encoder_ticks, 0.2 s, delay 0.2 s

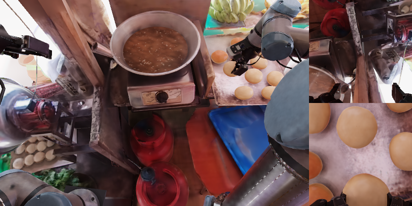R joints 77 -68 98 -118 -79 -97, 618 -256 189, 1 20 -98, -100 9 1, 61. L joints 73 -125 113 -103 -81 -16, 377 372 498, 46 1 -89, -3 100 0, 88. Camera 80 -1 842, 46 10 -88, 11 -99 -5
2929,1279,3160,708,1152,942,61,2880,621,3329,877,1121,1869,88

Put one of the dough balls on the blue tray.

2928,1267,3150,725,1152,941,61,2880,621,3329,877,1121,1869,88
